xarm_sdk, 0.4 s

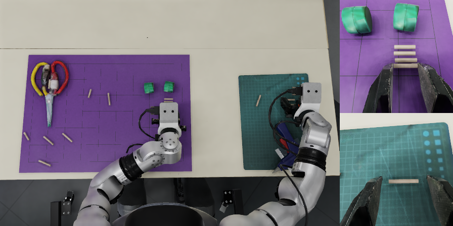R 340 -382 26, 64 -1 -77, -2 -100 0, 49. L 315 -14 17, 76 0 -66, 0 -100 0, 25. Camera 149 1 864, 18 -2 -98, -1 -100 2
right.set_servo_cartesian([340.0, -381.6, 26.0, -179.8, -39.7, -1.4])
right.set_gripper_position(505)
left.set_servo_cartesian([314.6, -13.7, 17.1, -179.9, -49.1, 0.0])
left.set_gripper_position(265)

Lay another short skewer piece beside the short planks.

right.set_servo_cartesian([340.1, -381.8, 26.0, -179.8, -39.6, -1.4])
right.set_gripper_position(514)
left.set_servo_cartesian([314.5, -13.7, 13.3, -179.7, -49.2, -0.3])
left.set_gripper_position(131)
